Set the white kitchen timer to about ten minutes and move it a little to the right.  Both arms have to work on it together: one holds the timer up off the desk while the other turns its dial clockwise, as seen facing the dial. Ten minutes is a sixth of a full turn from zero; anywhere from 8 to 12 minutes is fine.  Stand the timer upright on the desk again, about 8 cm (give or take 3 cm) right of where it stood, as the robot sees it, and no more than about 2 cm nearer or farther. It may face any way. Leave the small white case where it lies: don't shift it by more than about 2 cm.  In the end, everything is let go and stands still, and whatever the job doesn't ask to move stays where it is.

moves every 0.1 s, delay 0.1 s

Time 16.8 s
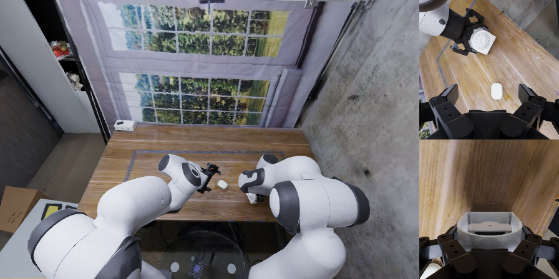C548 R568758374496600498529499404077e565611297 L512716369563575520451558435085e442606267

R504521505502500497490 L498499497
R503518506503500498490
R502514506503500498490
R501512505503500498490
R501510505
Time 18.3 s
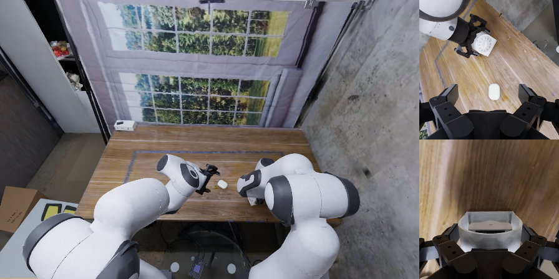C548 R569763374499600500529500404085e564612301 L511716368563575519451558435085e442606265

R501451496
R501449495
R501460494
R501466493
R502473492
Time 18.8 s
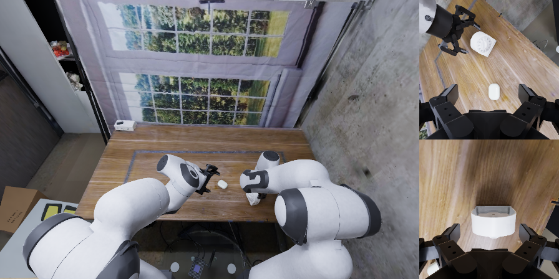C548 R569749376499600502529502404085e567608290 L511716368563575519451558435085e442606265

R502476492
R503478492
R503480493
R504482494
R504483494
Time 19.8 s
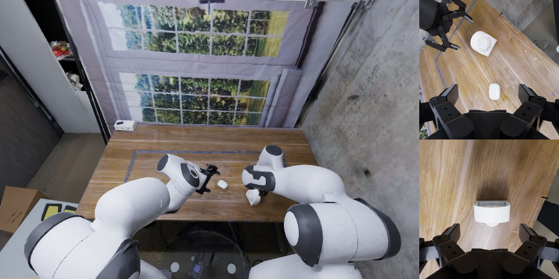C548 R568739375499600502529502404085e569606280 L511716368563575519451558435085e442606265

R505493496
R505494496
R505494496
R505495497
R504496499
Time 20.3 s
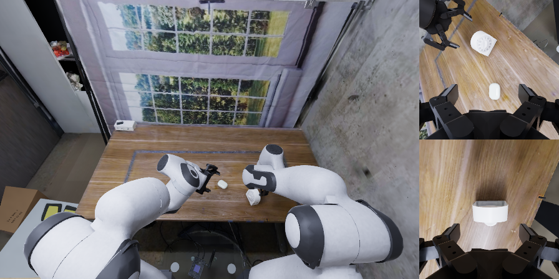C548 R569738374499600501529501404085e569606279 L511716368563575519451558435085e442606265

R502498499
hold
hold
hold
hold
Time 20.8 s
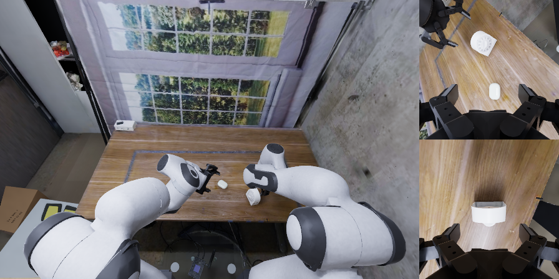C548 R569737374499600500529500404085e569606278 L511716368563575519451558435085e442606265

hold
hold
hold
hold
hold
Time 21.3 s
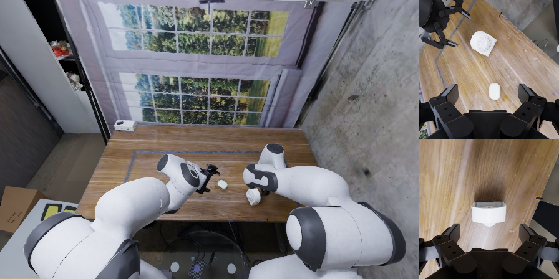C548 R569737374499600500529500404085e569606278 L511716368563575519451558435085e442606265

hold
hold
hold
hold
hold
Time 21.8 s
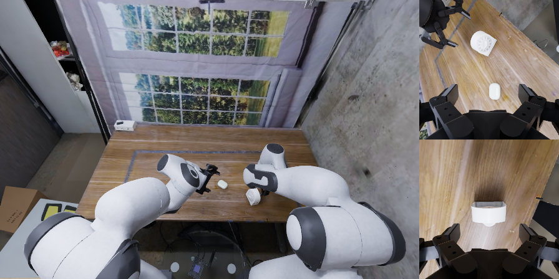C548 R569737374499600500529500404085e569606278 L511716368563575519451558435085e442606265

done
